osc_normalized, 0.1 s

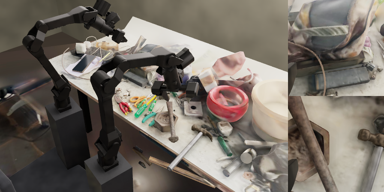R 346 -230 168, 33 -1 -94, 52 -83 19, 86. L 354 220 282, 76 0 -65, 0 -100 0, 86. Camera -316 -891 872, 48 65 -59, 81 -59 0

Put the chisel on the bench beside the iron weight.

[-0.009, -0.001, -0.030, -0.018, 0.037, 0.037, -1.00, 0.000, 0.000, 0.000, 0.000, 0.000, 0.000, -1.00]
